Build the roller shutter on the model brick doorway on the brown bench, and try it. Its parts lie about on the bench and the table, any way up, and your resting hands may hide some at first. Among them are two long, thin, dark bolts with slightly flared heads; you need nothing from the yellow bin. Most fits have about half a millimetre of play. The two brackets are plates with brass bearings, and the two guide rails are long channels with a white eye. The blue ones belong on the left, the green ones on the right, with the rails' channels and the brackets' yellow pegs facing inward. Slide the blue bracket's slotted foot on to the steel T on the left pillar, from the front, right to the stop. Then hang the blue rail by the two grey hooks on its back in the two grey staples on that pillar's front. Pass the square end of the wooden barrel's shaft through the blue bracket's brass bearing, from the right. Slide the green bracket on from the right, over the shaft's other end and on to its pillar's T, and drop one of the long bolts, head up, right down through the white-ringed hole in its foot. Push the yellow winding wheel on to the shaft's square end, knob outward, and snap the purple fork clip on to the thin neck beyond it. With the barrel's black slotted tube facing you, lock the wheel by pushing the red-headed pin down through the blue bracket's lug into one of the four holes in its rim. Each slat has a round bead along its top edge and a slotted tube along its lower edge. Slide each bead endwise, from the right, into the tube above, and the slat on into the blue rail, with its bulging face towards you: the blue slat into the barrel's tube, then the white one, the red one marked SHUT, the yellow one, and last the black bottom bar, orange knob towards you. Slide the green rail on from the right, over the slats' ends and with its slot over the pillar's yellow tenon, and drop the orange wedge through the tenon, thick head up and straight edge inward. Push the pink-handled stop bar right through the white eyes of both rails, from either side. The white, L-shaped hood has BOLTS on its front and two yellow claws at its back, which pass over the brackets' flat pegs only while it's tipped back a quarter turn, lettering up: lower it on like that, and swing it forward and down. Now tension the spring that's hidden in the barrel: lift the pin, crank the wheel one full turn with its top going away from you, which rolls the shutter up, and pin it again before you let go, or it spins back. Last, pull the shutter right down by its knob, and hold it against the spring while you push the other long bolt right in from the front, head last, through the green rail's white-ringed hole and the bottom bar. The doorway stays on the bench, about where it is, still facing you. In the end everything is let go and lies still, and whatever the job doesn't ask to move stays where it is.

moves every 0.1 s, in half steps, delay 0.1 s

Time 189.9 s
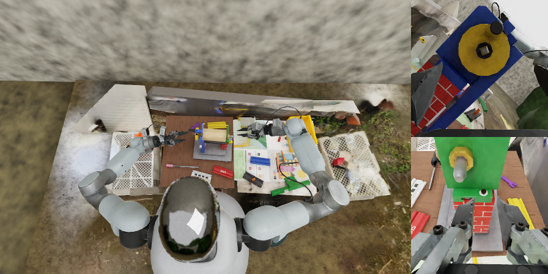C571 R545779347414550511511497599023e624720254 L475779346598482509494430429087e374742266

L491544528513494532460
L488550532515494537471
L489552534514494540484
L491552533514494540492
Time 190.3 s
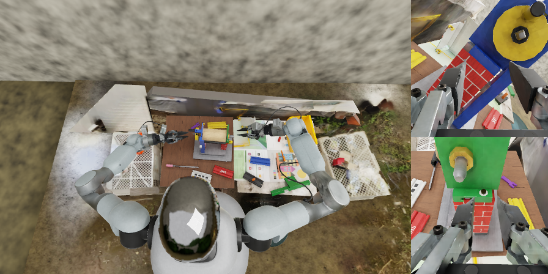C571 R545779347414550511511497599023e624720254 L473789351599505513513437423042e372738267

L493550532516496539500
L492552530514496540500
L491550533514494540500
L492552530514494540500e498494501
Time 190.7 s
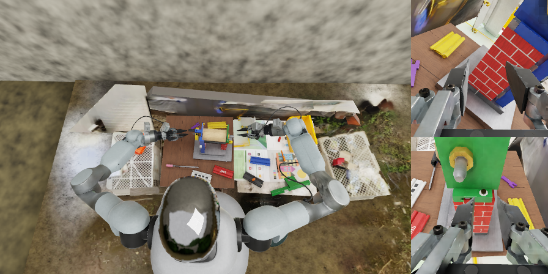C571 R545779347414550511511497599023e624720254 L470800359593532520534453419037e370734269

L494552529514496540500e502500504
L495550531516494539500
L495550531516494539500
L496550529513496538500
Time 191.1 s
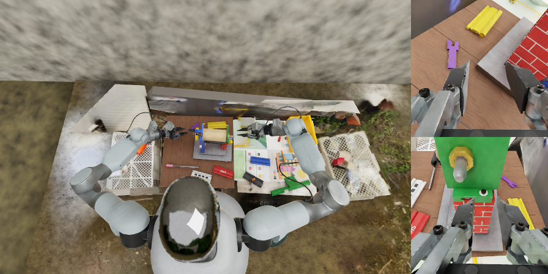C571 R545779347414550511511497599023e624720254 L468810365580553528548472417037e370734270

L499544527512496534500
L498538525512496530500
L499528516508498523500
L499522512506498517500
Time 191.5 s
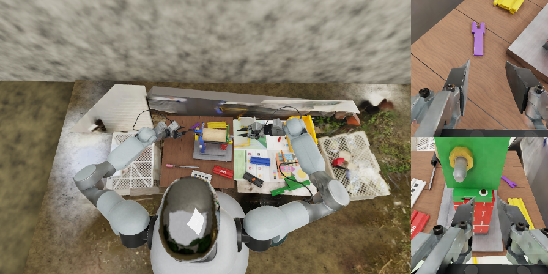C571 R545779347414550511511497599023e624720254 L466821371561570537556494417037e372734273

L500510509504500509500
hold
hold
hold
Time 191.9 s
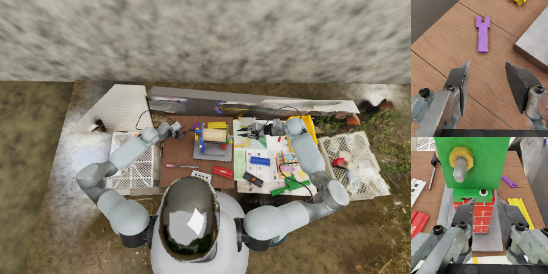C571 R545779347414550511511497599023e624720254 L466823372557572539556499417037e374735275

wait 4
L514518511
L527532520
L531536519
L517530518
L509524515499498503500
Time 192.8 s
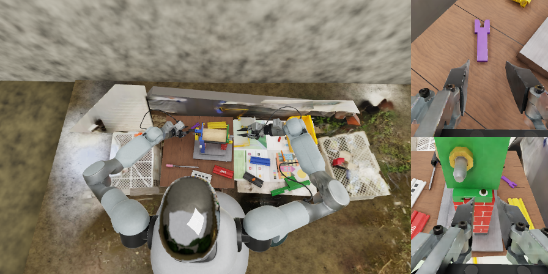C571 R545779347414550511511497599023e624720254 L472828375558572538556499417037e379739279

L510518511
L509514509
L506514508
L506512508
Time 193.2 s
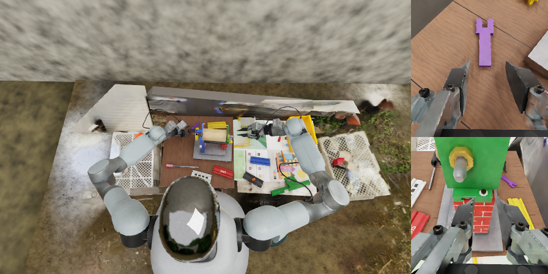C571 R545779347414550511511497599023e624720254 L474832378557573538556500417037e382741281

L508510507
L508510507
L506508504
L503504501500500500463
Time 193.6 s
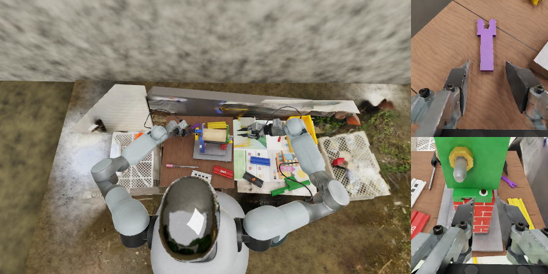C571 R545779347414550511511497599023e624720254 L475834379557573539557500418037e385742282

L500502500500500500463
L500502500500500500473
L500500500500500500491
hold
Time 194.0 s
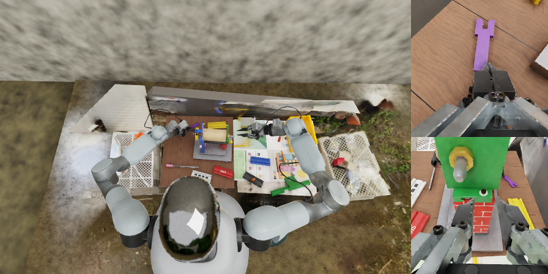C571 R545779347414550511511497599023e624720254 L475834379557573539557500418000e385742282

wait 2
L500502500
L500504500
L499502498
L501502497
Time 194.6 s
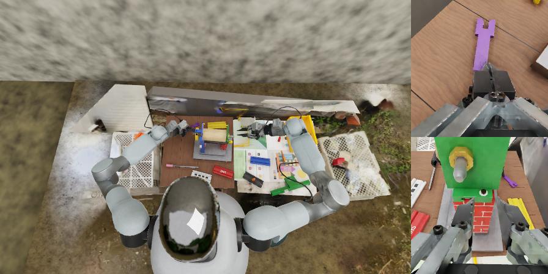C571 R545779347414550511511497599023e624720254 L475834379557573539557500418000e385742282

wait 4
L499502498498500501536
L501502497498500501536
L500500500500500500530
L496504500500500500513
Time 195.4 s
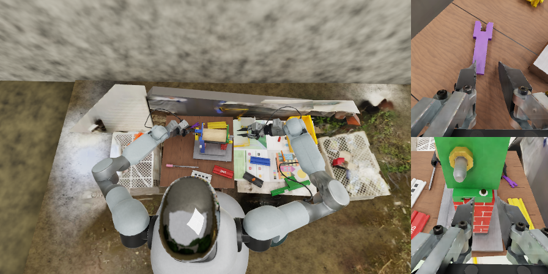C571 R545779347414550511511497599023e624720254 L476833379557573538556500417022e385742283

L493506499
L495504498
L496502500
L496502500
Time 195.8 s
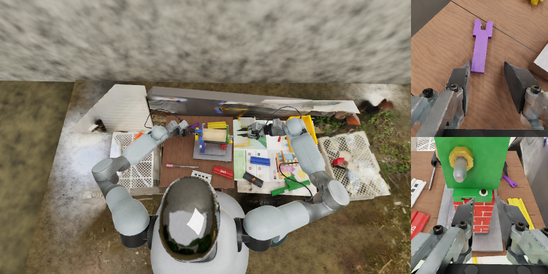C571 R545779347414550511511497599023e624720254 L476834379557573538556500417034e385742282

L493498499
L489492496
L484484490
L483476488
L464450475
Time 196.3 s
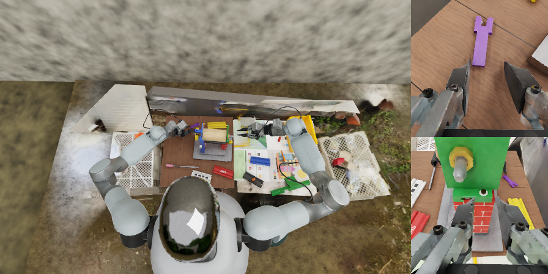C571 R545779347414550511511497599023e624720254 L473832378557573538556500417034e382740281

L447428463
L465448477
L498480492
L512494497
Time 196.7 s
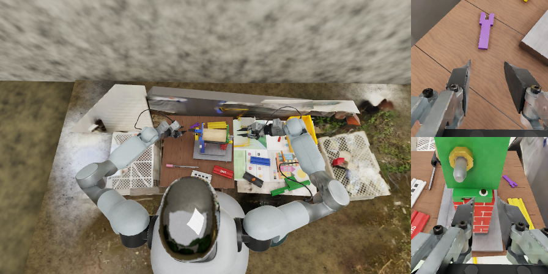C571 R545779347414550511511497599023e624720254 L465823373556573539557500418034e374735275

hold
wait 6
L494500507499508498500
L489502514501518497500
L480504523502514499500
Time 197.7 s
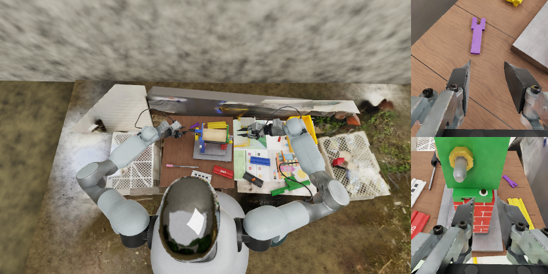C571 R545779347414550511511497599023e624720254 L467822373560572535552498414034e374734276

L483508515500508500500
L493506508
L497504504
hold
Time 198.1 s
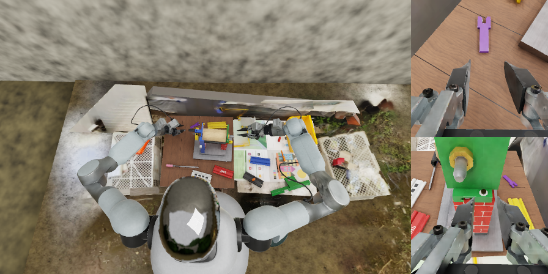C571 R545779347414550511511497599023e624720254 L464822375562572532547498412034e376734279

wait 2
L518522509
L530536517
L531538514
L517534512
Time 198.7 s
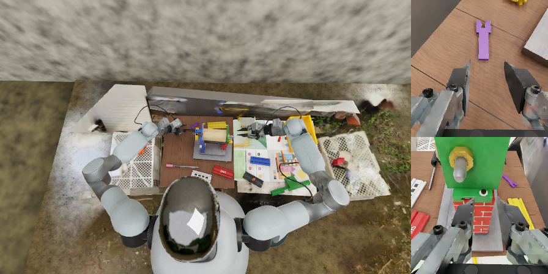C571 R545779347414550511511497599023e624720254 L469826377563571532546499411034e379736281

L511532510
L507520506
L504516503
L504516505
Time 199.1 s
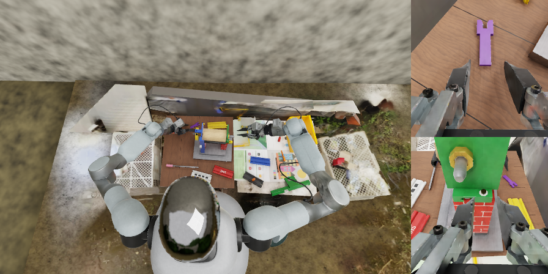C571 R545779347414550511511497599023e624720254 L472830379563571532547499412034e383739284

L511518504
L510518502
L505516502
L505516502
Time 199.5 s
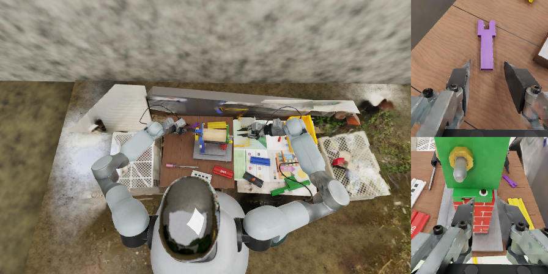C571 R545779347414550511511497599023e624720254 L473833381562571532547499412034e386740285

L505514502
L502510499
L497506499
L497506499
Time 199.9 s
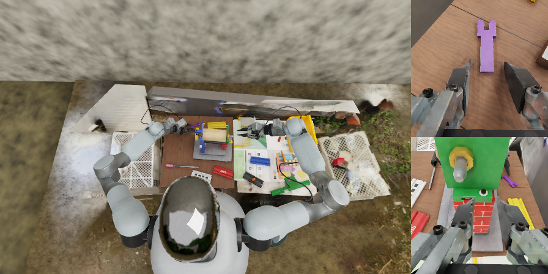C571 R545779347414550511511497599023e624720254 L475834381562571532547499412034e387741286

L497504499
L499504498
L499504498
L499504498
L499504498
L501504497
L501504497
L501504497
L498504496
L498504496
L498500496500502500465
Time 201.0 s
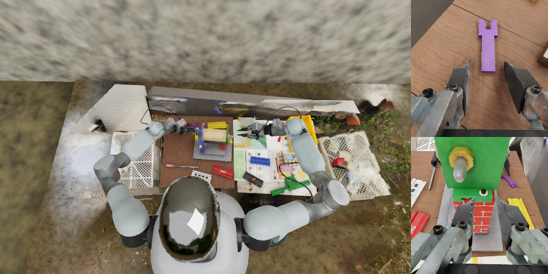C571 R545779347414550511511497599023e624720254 L474834381562571532547499412034e387741286

L498496496501502502465
L497498499501500502474
L499500503500500500488
L501500502500500500488
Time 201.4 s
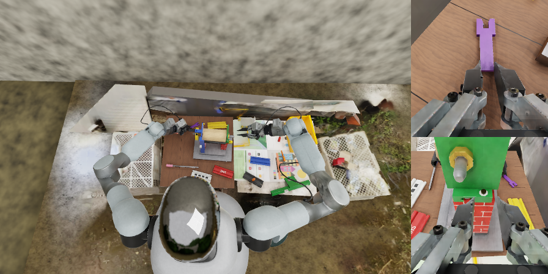C571 R545779347414550511511497599023e624720254 L474834381562572532546499411013e387741286

L500500500500500500488
L500498500
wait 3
L500472500
L499444498499498498490
L502422490497496484490
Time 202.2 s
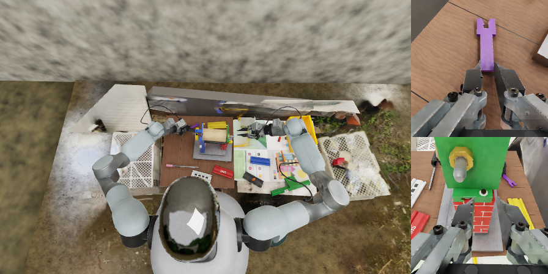C571 R545779347414550511511497599023e624720254 L474832380562572531547498411013e385740285

L507416477493496475490
L500440458488492466490
L501454446487490458490
L497468437483490455490
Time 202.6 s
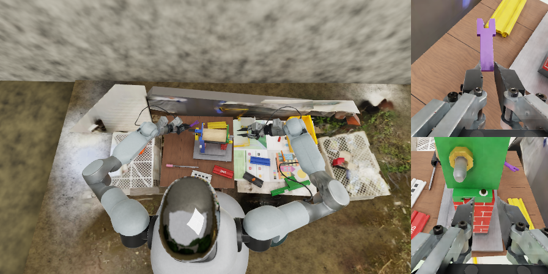C571 R545779347414550511511497599023e624720254 L474817375574560531549483414013e378738278

L497466442483490455490
L498464444486488456490e481526436
L497466442486488456490e485526434
L498464439485488454490
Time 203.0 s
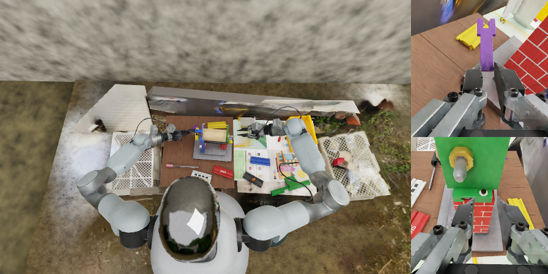C571 R545779347414550511511497599023e624720254 L474811362588536531545457422013e373741266

L495464443485488454490
L494464441486488456490
L496466440486486456490
L496462440485486454490
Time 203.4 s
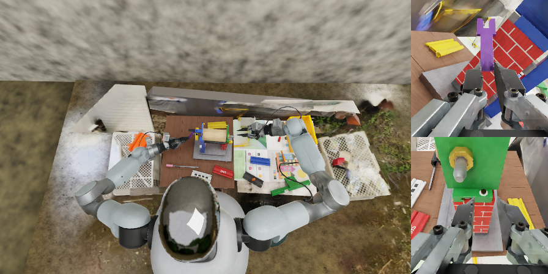C571 R545779347414550511511497599023e624720254 L473804350592509537534436431013e371745255

L497464437485488454490
L501462440486488456490
L507462439486488456490
L515458438485488454490e521534437
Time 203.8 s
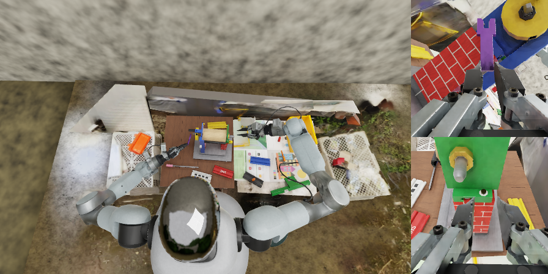C571 R545779347414550511511497599023e624720254 L472798339588486545519422441013e371748245

L524456438485488454490e529538434
L527460468492492468490
L528464498496496482490
L517470517499496489490
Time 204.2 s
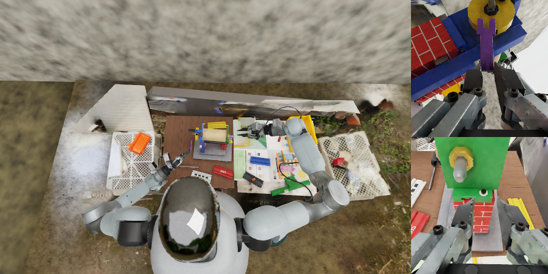C571 R545779347414550511511497599023e624720254 L477791327578467553498414449013e376755234

L516480510499498494490
L506490508
L501492506
L500496504
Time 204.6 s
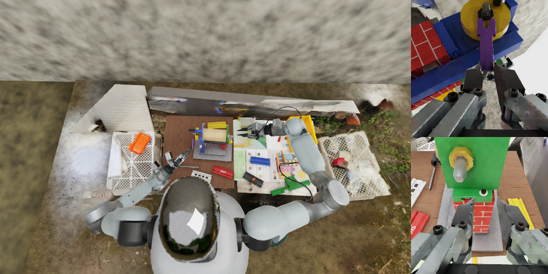C571 R545779347414550511511497599023e624720254 L480787329575464555495413450013e377757234

L499496503
L499496503
L499496503
L499496503
L498496505
L497498504
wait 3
L508494512
L516488521
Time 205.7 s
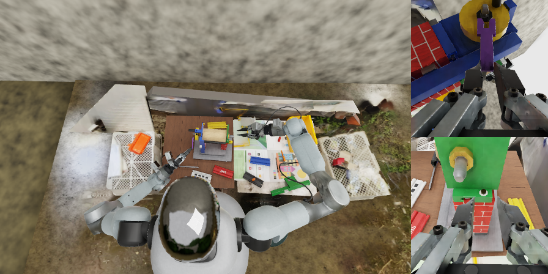C571 R545779347414550511511497599023e624720254 L480786329575464555495414450013e377757234

L515486517
L510490511
L508492512
L507490514
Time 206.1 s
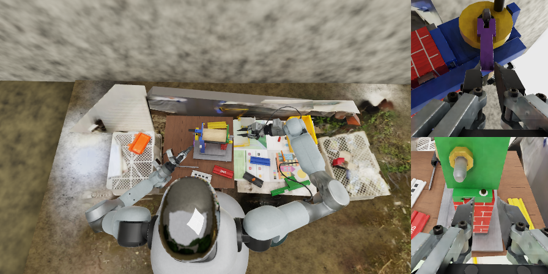C571 R545779347414550511511497599023e624720254 L483785333575464555495413450013e378757236

L504488518
L501486522
L499482527
L497482526
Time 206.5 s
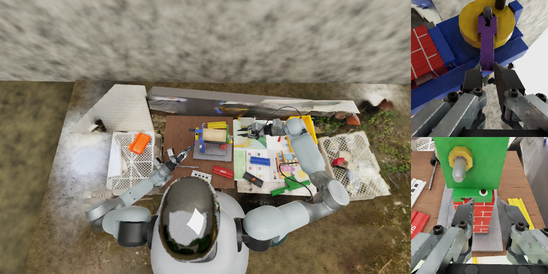C571 R545779347414550511511497599023e624720254 L484784333576465554494413451013e378757237

L494484525
L493484523
L492484521
L492484521
L492484521
L492484521
L492484521
L492484521
L492484521
L492484521
L492484521
L492484521
L489488514502504504490
L488492508500514509490
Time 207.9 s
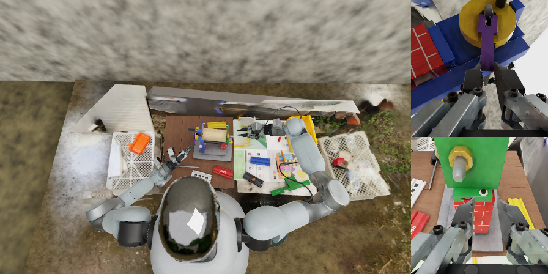C571 R545779347414550511511497599023e624720254 L484784334577465553494413452013e378757238

L487496501499518512490
L489502494499518512490
L492500497501510506490
hold
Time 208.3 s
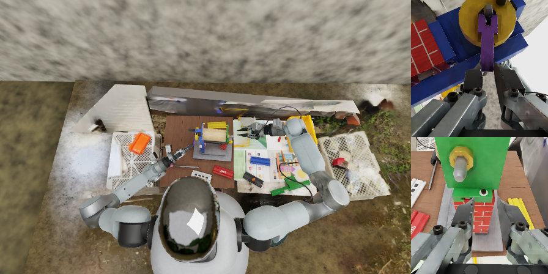C571 R545779347414550511511497599023e624720254 L482784333585472544495412453013e373752241

hold
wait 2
L501502497
L500502496500504500490
L503502496
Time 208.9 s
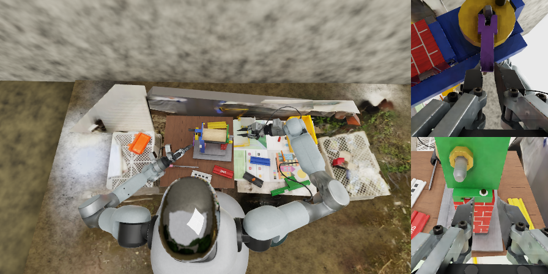C571 R545779347414550511511497599023e624720254 L482784333586472543495412453013e373751242

L504502500
L502502504
L501500506
L500498509
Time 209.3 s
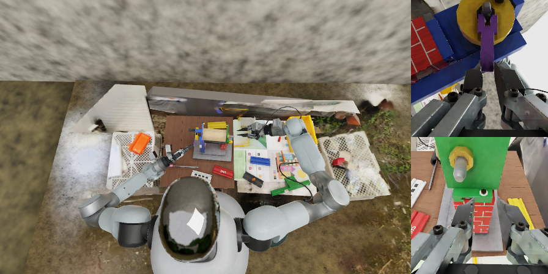C571 R545779347414550511511497599023e624720254 L482784333586472542494412453013e373752242

L501496511
L501498506
hold
hold
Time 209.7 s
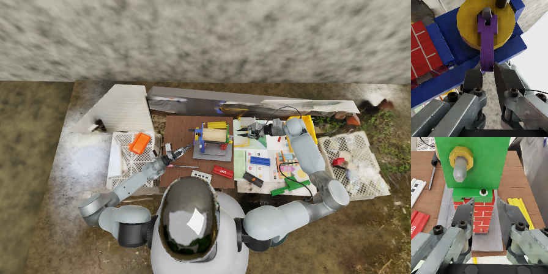C571 R545779347414550511511497599023e624720254 L482783334586472542494412453013e373752243

hold
L502500504500498500490
L503500505501496497490
L502496508
L501496511
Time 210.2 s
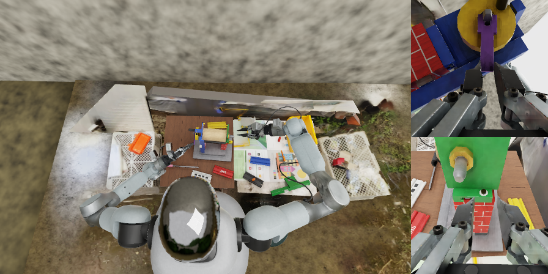C571 R545779347414550511511497599023e624720254 L483783335586471543494412452013e374752243

L500494513
L501492515500498500490
L500494509
L500498504
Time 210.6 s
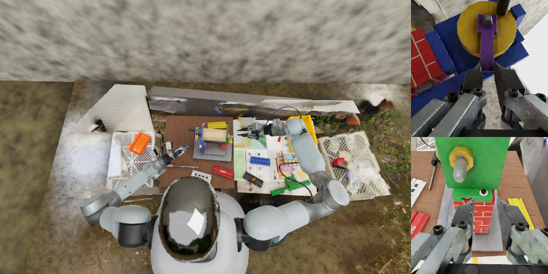C571 R545779347414550511511497599023e624720254 L483782337585471543494412452013e374753243

L498498505
L498498505
L498498505
L498498505
L500498504
L500498504
L499498503
L499498503
L499498503
L497498504
L497498504
L497498504500498500522
L499498503500498500522
L498498501502498499518
L502502495500502500507
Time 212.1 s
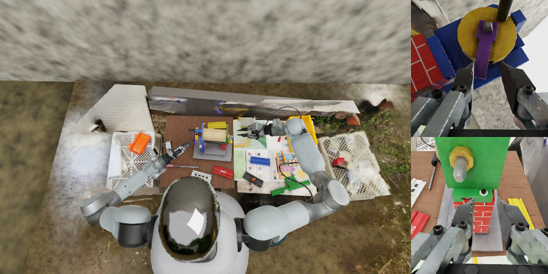C571 R545779347414550511511497599023e624720254 L483782338584471545495412452029e374753243

L502504495
L502504495
L500504496
L501504493
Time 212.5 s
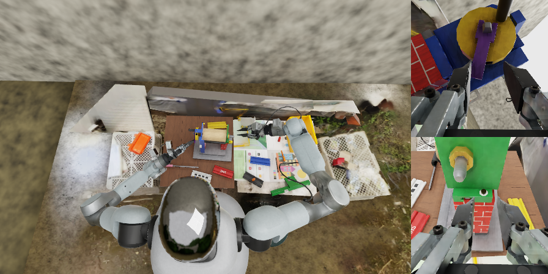C571 R545779347414550511511497599023e624720254 L483781338585470544494412452033e374753243

L496506491
L490508489
L481512483
L473516480
L451526470
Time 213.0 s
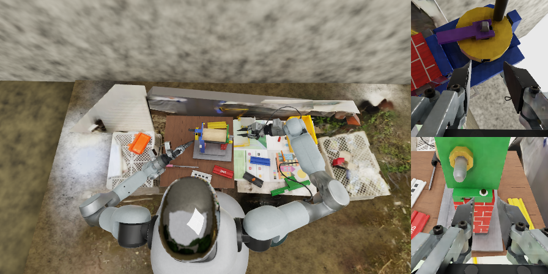C571 R545779347414550511511497599023e624720254 L480782336585470544494412452033e373751243

L433530461
L456528472
L486514489
L501502493
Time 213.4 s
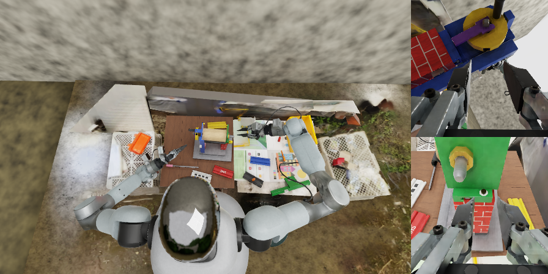C571 R545779347414550511511497599023e624720254 L471786332585471544494412453033e370748240

L501502493
L501502493
L501502493
L501502493
L500502496
L500502496
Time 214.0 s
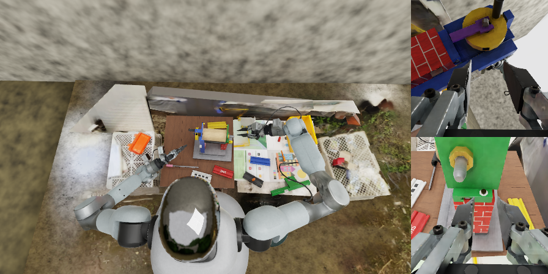C571 R545779347414550511511497599023e624720254 L471786331585471544494412452033e370748240

L501502497
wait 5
R517510499507494490513
R532520498511488481513
R553526500516482473510
R566534500520476466500
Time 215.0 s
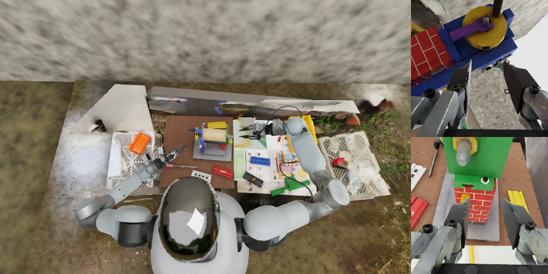C571 R549783347419558508503491600034e624719254 L471786331585471544494412452033e370748240

R570534503521476466500
R567536502521476466500
R568536499521476464500
R567534497521476464500
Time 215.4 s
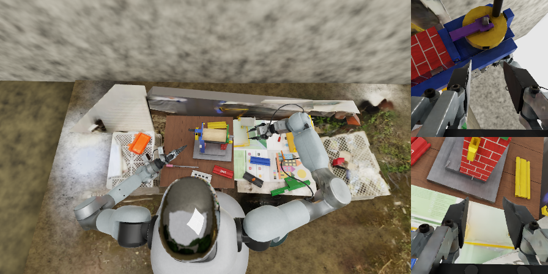C571 R564791347435576505481478596035e624716256 L471786331585471544494412452033e370748240

R565534498521474466500
R565536496521474466500
R565536498521474466500
R565534496520474466500
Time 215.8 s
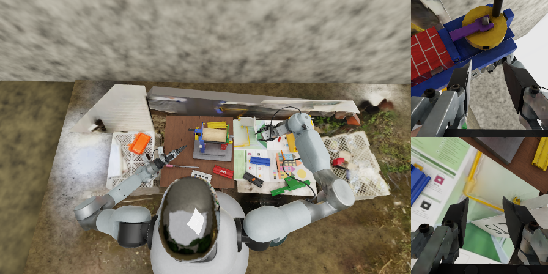C571 R577798347454588508460472587035e625714254 L471786331585471544494412452033e370748240

R564536494520474466500
R563538493520474466500
R562540491519476465500
R562540491519476465500
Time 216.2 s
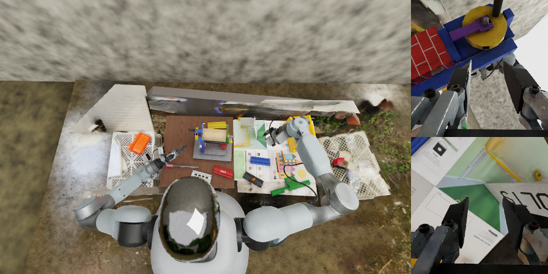C571 R594806348479596518435473571035e627712249 L471786331585471544494412452033e370748240

R561540489520474466500
R563540488520474466500
R562542486517476466500
R560542487517476466500
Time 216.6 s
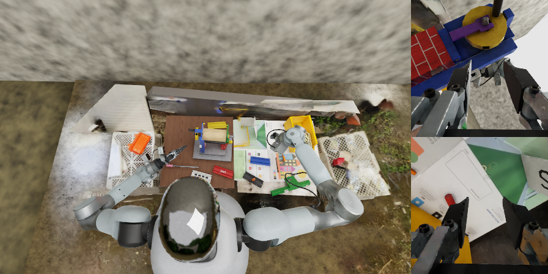C571 R608813349501595531417483554035e629710243 L471786331585471544494412452033e370748240

R553538491517476470500
R550536488514480474500
R537528489510486480500
R525522488507490486500
